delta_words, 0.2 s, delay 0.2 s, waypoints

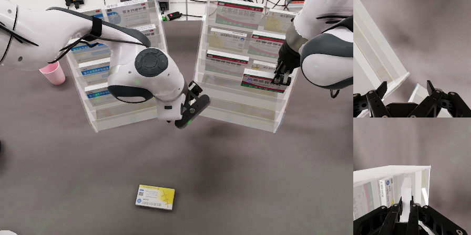R 273 584 481, -3 98 18, -28 16 -95, 18. L 8 722 471, 22 94 27, -74 34 -58, 89. Camera 799, -3 86 52, 100 4 0

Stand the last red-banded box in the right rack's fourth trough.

R right 8 up 4 tipaway 3 open 1 L right 4 down 10 near 2 tipnear 3 cw 4 tipright 2 close 1
